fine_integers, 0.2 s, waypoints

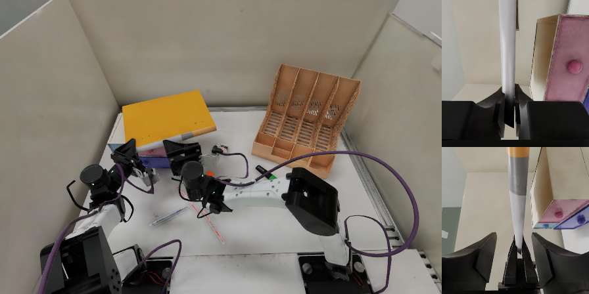R 321 206 237, 94 34 -2, -1 -2 -100, 50. L 353 332 224, 89 -46 2, 1 -4 -100, 11. Camera -124 53 795, 62 -2 -78, -3 -100 0
32097,20592,23695,-13765,9513,-9561,5009,35313,33207,22450,-9590,15215,-15856,1075

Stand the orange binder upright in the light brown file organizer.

36616,21220,22634,-14022,9608,-9744,5022,35313,33207,22442,-9594,15217,-15856,0
